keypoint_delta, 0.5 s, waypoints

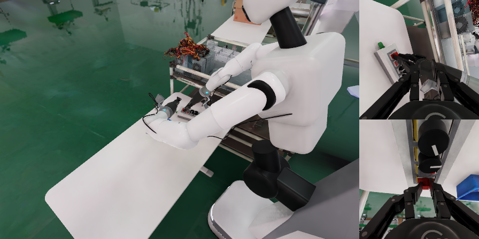R 45 926 1018, -50 84 22, -40 0 -92, 14. L -3 759 917, 29 38 88, 48 -85 21, 23. Camera 997, 0 71 70, 100 0 0

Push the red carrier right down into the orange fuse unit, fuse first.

R500500497504500512494500490 L500500500498504499502496501
